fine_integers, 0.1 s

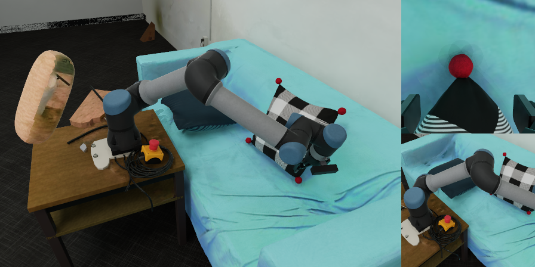R 662 -455 112, 12 39 -91, -96 27 -1, 72. Camera -90 -1119 932, 32 75 -58, 92 -39 0
66196,-45513,11248,-16809,22057,3461,7188

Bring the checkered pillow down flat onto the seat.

66645,-45283,9873,-16439,22256,3676,7188
